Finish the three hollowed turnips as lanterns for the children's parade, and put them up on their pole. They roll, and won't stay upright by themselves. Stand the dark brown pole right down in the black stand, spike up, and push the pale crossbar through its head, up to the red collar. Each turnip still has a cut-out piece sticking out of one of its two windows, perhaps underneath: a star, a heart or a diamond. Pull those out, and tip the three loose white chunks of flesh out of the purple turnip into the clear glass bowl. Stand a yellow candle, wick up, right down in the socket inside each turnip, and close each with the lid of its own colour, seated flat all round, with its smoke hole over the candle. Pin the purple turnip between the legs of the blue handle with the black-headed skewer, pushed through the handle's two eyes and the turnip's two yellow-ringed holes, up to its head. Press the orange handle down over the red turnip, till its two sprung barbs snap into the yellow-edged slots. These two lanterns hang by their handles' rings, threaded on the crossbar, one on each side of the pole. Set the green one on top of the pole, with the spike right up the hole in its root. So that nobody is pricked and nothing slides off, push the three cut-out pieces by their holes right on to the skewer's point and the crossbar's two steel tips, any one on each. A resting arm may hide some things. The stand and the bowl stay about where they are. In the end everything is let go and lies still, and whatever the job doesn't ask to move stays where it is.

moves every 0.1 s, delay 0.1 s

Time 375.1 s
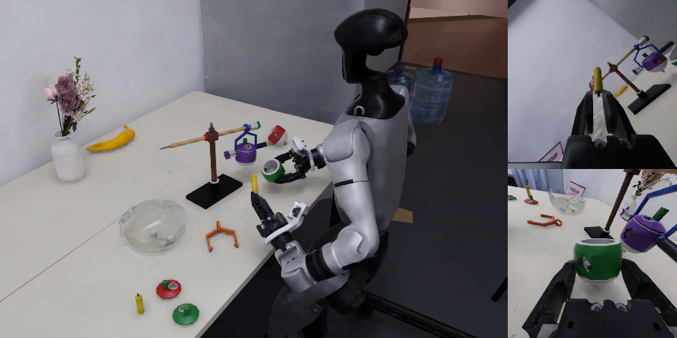C531 R510657511406527478471474592060e599638525 L500636461453449572527569567012e548635414

R501501497 L506497517485511512490
R501501497 L505497517485511512490
R501501497 L505497518485510512490
R501501497 L504497517485510512490
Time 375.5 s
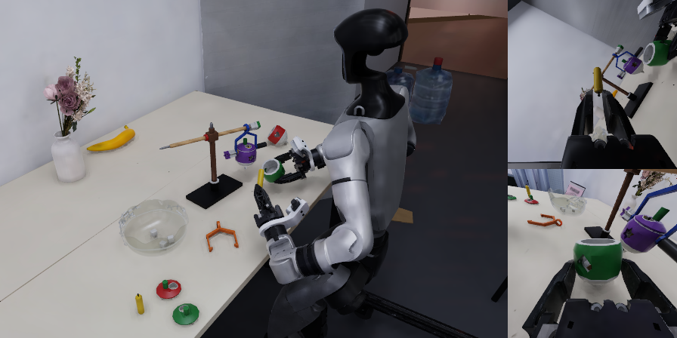C531 R510657511406527478471474592060e599638525 L503636468471460587526584548012e544632411

R501500497 L504497517486509512490
R501500498 L502496516486509512490
L502496517486509512490
L502495517486509512490
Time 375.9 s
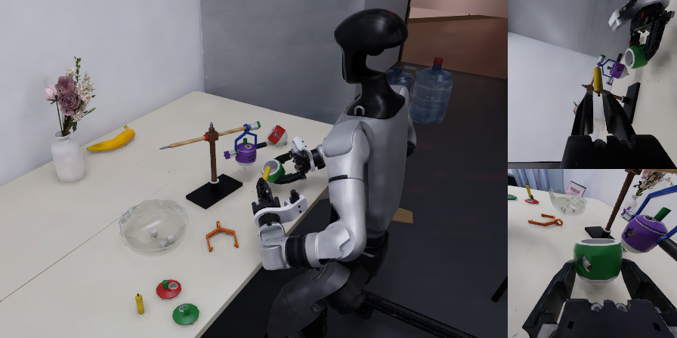C531 R510657511406527478471473592060e599638525 L505637474489476596517595526012e539630409

L502495517486509512490
L502495517486509512490
L501495517487508512490
L502496517487508512490
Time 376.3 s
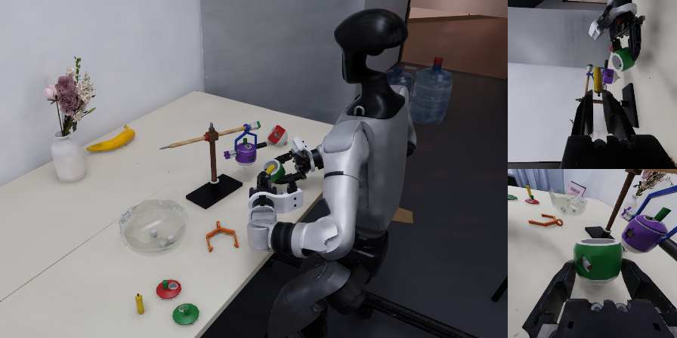C531 R510657511406527478471474592060e599638525 L507637480504496600504600504012e533626408

L501496517487508513490
L501495517487508513490
L501495517487508513490
L501496517487508513490
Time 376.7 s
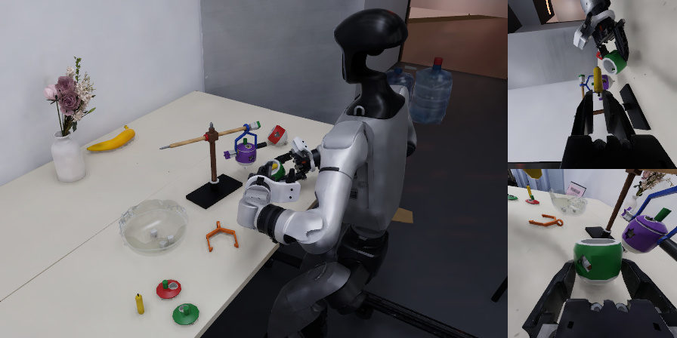C531 R510657510406527478471474592060e599638525 L508637486515516597485598486012e525622408

L500496517488508513490
L500497516488507513490
L499497516488507514490
L499497515488507514490
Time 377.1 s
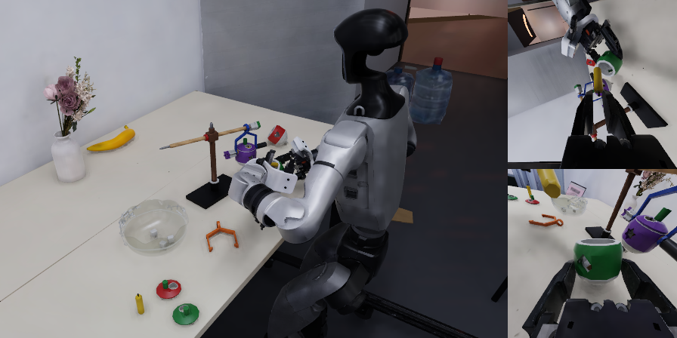C531 R510657510406527478471474592060e599638525 L508637492521536591465590472012e517618412

L499497515488507515490
L499498515488507515490
L498498515489507515490
L498498515490507515490
